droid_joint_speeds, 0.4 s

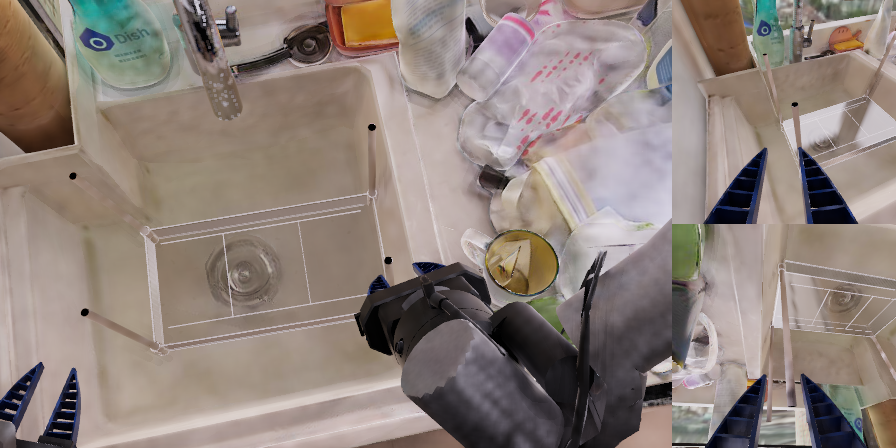R joints -113 -53 100 -143 124 -75 26, 336 -74 127, 51 5 -86, -15 99 -3, 34. L joints 58 61 16 -143 -154 -5 -113, 295 293 119, 85 -31 -42, -34 -94 1, 31. Camera 188 22 910, 26 -5 -96, -19 -98 0

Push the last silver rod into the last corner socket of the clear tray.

[-0.08, -0.04, -0.08, -0.08, -0.13, -0.04, 0.01, 0.67, 0.00, 0.00, 0.00, 0.00, 0.00, 0.00, 0.00, 0.70]
